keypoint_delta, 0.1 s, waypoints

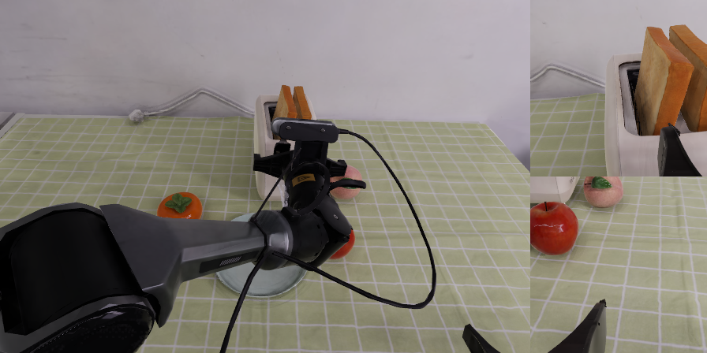R 309 401 165, -12 37 92, 99 0 13, 100. L 56 337 456, -5 15 99, 99 10 4, 29. Camera 532, 1 68 74, 100 -2 0

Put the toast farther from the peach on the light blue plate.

L491502546500504499509507501
